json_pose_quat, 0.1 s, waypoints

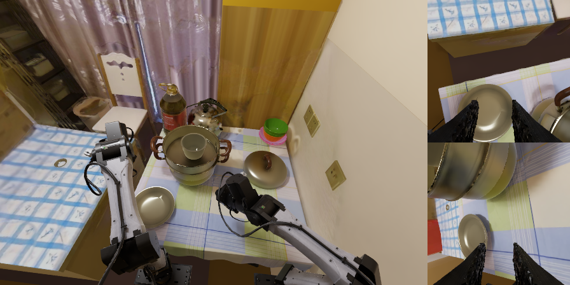R 253 38 210, 53 49 -69, -17 -74 -65, 31. L 258 425 309, 26 49 -83, 96 -25 16, 37. Camera -99 53 870, 69 4 -72, 9 -100 3
{"right": {"position": [0.253, 0.038, 0.210], "rotation": [0.315, -0.904, 0.172, -0.231], "gripper": 0.031}, "left": {"position": [0.258, 0.425, 0.309], "rotation": [0.113, -0.744, -0.602, -0.269], "gripper": 0.037}}

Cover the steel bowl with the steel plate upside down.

{"right": {"position": [0.245, 0.076, 0.187], "rotation": [0.361, -0.885, 0.192, -0.222], "gripper": 0.030}, "left": {"position": [0.226, 0.431, 0.346], "rotation": [0.070, -0.728, -0.614, -0.297], "gripper": 0.038}}
